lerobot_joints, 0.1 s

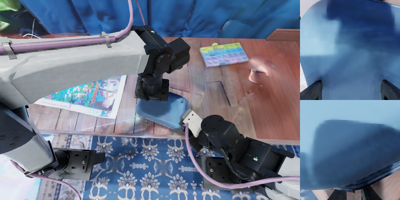R joints 50 51 6 -6 0 0, 141 -145 30, 40 46 -79, 76 -65 0, 14. L joints -53 119 97 -68 0 -48, 238 -10 100, 0 0 -100, -9 -100 0, 57. Camera 59 -21 529, 36 4 -93, 5 -100 -2
{"right_j1.pos": 49.8, "right_j2.pos": 51.2, "right_j3.pos": 5.5, "right_j4.pos": -6.5, "right_j5.pos": 0.3, "right_j6.pos": 0.3, "right_grip.pos": 15, "left_j1.pos": -53.2, "left_j2.pos": 119.5, "left_j3.pos": 97.3, "left_j4.pos": -67.8, "left_j5.pos": 0.2, "left_j6.pos": -47.9, "left_grip.pos": 64}

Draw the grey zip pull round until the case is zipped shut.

{"right_j1.pos": 38.2, "right_j2.pos": 54.7, "right_j3.pos": 6.3, "right_j4.pos": -4.2, "right_j5.pos": -15.6, "right_j6.pos": -21.4, "right_grip.pos": 14, "left_j1.pos": -53.2, "left_j2.pos": 120.8, "left_j3.pos": 93.5, "left_j4.pos": -63.4, "left_j5.pos": 0.1, "left_j6.pos": -47.4, "left_grip.pos": 64}
